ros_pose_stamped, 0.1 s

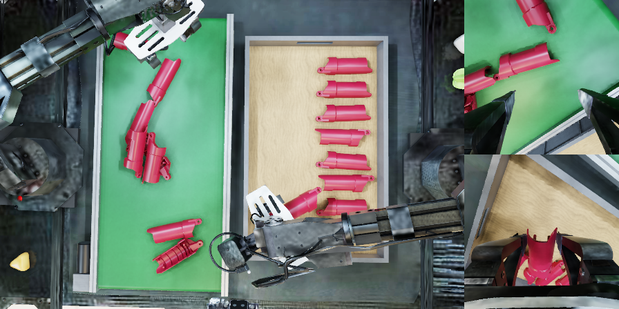R -94 -81 120, 1 -11 -99, 86 51 -5, 37. L 238 146 154, -6 16 -99, 70 -70 -15, 64. Camera 10 -1 885, 3 3 -100, 2 -100 -3
right_pose: {position: {x: -0.0937, y: -0.0809, z: 0.1197}, orientation: {x: 0.492, y: 0.869, z: -0.047, w: 0.033}}
right_gripper: {position: 0.0368}
left_pose: {position: {x: 0.2377, y: 0.1460, z: 0.1545}, orientation: {x: -0.921, y: -0.380, z: -0.002, w: 0.084}}
left_gripper: {position: 0.0635}

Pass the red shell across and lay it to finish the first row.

right_pose: {position: {x: -0.1099, y: -0.1173, z: 0.1168}, orientation: {x: 0.556, y: 0.825, z: -0.088, w: 0.059}}
right_gripper: {position: 0.0001}
left_pose: {position: {x: 0.2496, y: 0.1710, z: 0.1508}, orientation: {x: -0.896, y: -0.438, z: -0.017, w: 0.076}}
left_gripper: {position: 0.0637}
